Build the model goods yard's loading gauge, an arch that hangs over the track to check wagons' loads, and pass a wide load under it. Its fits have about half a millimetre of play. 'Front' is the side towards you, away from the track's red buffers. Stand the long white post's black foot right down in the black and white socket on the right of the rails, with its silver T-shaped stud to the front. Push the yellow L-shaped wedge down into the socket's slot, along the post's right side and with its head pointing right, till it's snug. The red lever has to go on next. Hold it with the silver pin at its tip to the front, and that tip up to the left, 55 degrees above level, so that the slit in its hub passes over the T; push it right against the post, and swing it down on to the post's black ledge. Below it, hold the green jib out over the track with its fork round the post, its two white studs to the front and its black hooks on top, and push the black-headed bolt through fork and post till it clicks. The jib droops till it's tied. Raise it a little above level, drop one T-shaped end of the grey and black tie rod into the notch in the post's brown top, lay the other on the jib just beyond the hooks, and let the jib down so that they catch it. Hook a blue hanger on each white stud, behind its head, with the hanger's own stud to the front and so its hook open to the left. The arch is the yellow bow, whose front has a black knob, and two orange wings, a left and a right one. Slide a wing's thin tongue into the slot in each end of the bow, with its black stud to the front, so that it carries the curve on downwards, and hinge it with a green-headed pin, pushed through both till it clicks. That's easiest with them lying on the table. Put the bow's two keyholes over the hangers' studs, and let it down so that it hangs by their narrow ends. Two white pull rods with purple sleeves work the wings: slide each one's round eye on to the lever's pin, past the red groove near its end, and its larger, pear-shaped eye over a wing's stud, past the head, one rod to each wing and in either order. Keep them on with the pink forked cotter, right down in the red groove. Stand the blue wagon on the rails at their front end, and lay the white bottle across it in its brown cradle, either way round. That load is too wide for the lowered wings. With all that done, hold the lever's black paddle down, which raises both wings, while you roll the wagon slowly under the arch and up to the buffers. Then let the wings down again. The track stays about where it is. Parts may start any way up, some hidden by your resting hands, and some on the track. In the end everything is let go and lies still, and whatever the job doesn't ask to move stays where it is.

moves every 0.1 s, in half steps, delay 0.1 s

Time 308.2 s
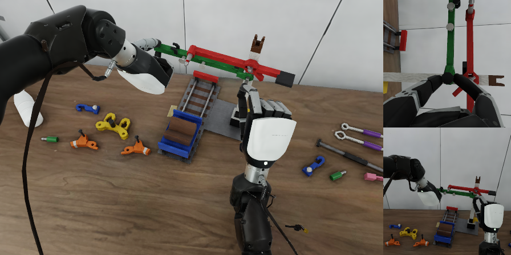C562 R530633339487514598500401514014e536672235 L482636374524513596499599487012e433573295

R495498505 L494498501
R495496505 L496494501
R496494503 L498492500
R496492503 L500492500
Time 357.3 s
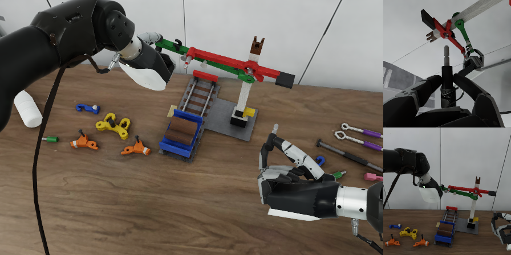C562 R536629307453474585451587499014e611610228 L483631374524513596489599489012e437570294

R468484557502488459491 L500510500497500492491
R466488557502488459491 L500510500497500492491
R466492559504488459491 L500510500497500494491
R466504557502488461491 L496508501499500494491
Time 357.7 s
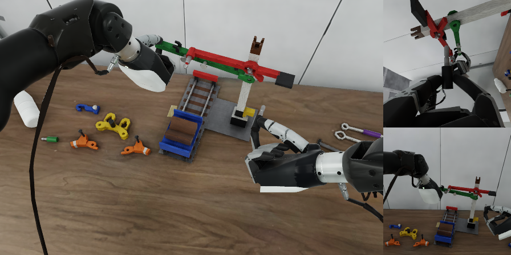C562 R530631318441492581480598495014e603590246 L483633373525514596492599488012e436571294

R469508553503490465491 L494506503499498494491
R475506538503492475491 L492504503499498494491
R482504531502494484491 L496504503
R490506530500496488491 L496504503
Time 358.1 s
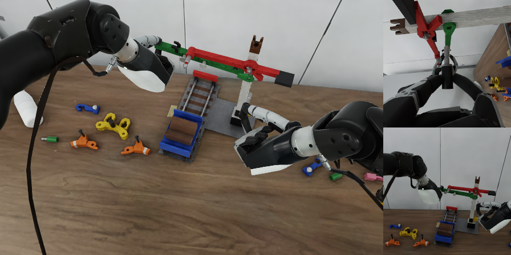C562 R526633326437502578498600495014e593579258 L483634374525514596494599487012e435572295

R494510527500498488491e464468528 L498504502497498496491
R495508521499498490491e465468523 L498504502
R497502519499498494491 L498504502
R501498520 L500502502499500496491
